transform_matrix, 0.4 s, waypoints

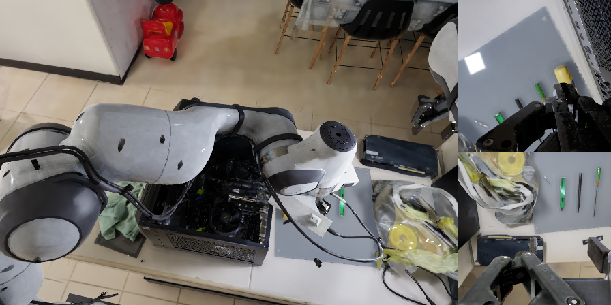R 522 -428 416, 0 0 -100, 0 100 0, 59. L 389 -195 185, 0 0 -100, 41 91 0, 9. Camera 56 -62 966, 51 10 -85, 19 -98 0
right matrix: -1.000 0.004 0.000 0.522 0.004 1.000 -0.003 -0.428 0.000 -0.003 -1.000 0.416; gripper: 0.059
left matrix: -0.910 0.414 -0.004 0.389 0.414 0.910 0.004 -0.195 0.005 0.002 -1.000 0.185; gripper: 0.009

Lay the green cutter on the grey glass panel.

right matrix: -1.000 0.004 0.000 0.522 0.004 1.000 -0.002 -0.428 0.000 -0.002 -1.000 0.416
left matrix: -0.951 0.310 0.001 0.365 0.310 0.951 -0.002 -0.247 -0.002 -0.002 -1.000 0.074; gripper: 0.000
